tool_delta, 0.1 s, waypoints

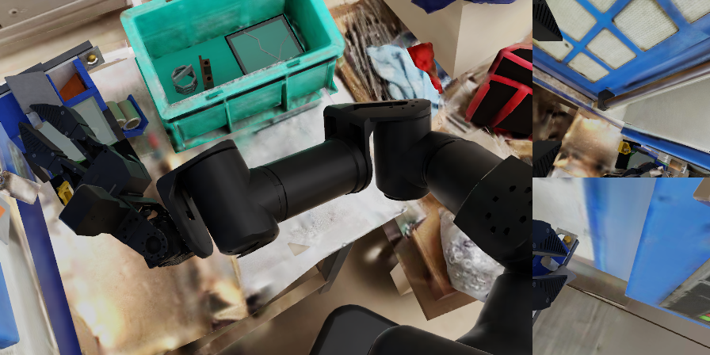R -303 756 361, -76 7 65, 58 -37 72, 23. L -174 492 -144, -45 82 36, 62 -1 79, 108. Camera 1032, 0 94 35, 100 0 0

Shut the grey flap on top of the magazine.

R503523493500499534500
